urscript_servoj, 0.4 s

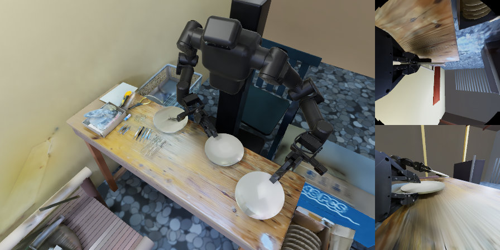R joints 31 -19 17 -129 -94 42 -16, 222 81 352, 36 87 -33, -12 -30 -95, 33. L joints 39 23 49 -108 133 53 16, 329 438 411, 90 -28 -33, 31 -10 95, 7. Camera 950 409 1343, -54 -37 -75, -56 83 0
servoj([0.5477, -0.3338, 0.2957, -2.2482, -1.6363, 0.7265, -0.2861]) # right
rq_move(178) # right
servoj([0.6835, 0.3989, 0.8601, -1.8816, 2.3203, 0.9171, 0.2867]) # left
rq_move(238) # left

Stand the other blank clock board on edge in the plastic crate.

servoj([0.5374, -0.3543, 0.3165, -2.2695, -1.6602, 0.7033, -0.3129]) # right
rq_move(255) # right
rq_move(255) # left
